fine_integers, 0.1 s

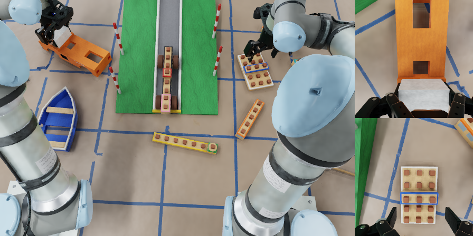R 592 -329 91, 0 0 -100, 26 -97 0, 87. L 647 415 81, 0 0 -100, -89 45 0, 77. Camera -4 -44 900, 39 1 -92, 5 -100 1
59207,-32941,9062,-31140,-4121,-54,8689,64677,41522,8087,16492,-26733,8,7736

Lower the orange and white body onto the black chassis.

59219,-32942,9051,-31142,-4124,-52,8726,64582,40960,10353,16238,-26888,8,3738
